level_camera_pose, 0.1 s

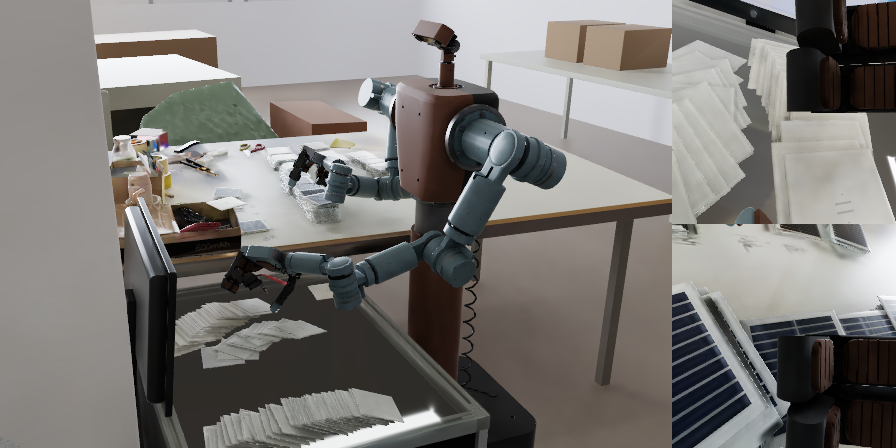R -116 682 2260, -53 83 -17, -16 -29 -94, 145, tips -79 -43 124, -125 -204 91, -101 -217 86, -14 -81 62, 5 -92 53. L -199 794 1633, -27 83 -48, -92 -8 38, 119, tips -79 57 118, -107 190 104, -81 201 101, -12 83 61, 8 92 53. Camera 838, 0 34 94, 100 0 0
R471670815447583483484471406145t500500500i500500500m500500500r500500500l500500500 L450698658473583452408492538119t500500500i500500500m500500500r500500500l500500500

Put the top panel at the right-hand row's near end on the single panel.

R471670815447583483484471406144 L449698658472583452408491537120t500499500l500500499
